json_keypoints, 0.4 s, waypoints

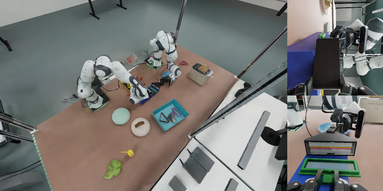R 345 52 83, -8 90 -42, 100 9 0, 22. L 330 185 91, -19 -98 -5, -1 -5 100, 44. Camera 871 -572 1204, -40 38 -83, 68 73 0
{"right": {"points": [355.3, -56.6, 133.3, 324.7, 49.8, 82.5, 366.2, 53.6, 82.5]}, "left": {"points": [352.7, 302.5, 97.5, 329.4, 183.3, 123.1, 329.8, 186.7, 58.9]}}

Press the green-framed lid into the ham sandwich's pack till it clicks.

{"right": {"points": [353.1, -63.2, 154.1, 333.4, 44.3, 103.6, 353.3, 46.2, 103.8]}, "left": {"points": [352.8, 302.5, 98.0, 329.2, 184.3, 102.7, 329.3, 185.8, 78.6]}}
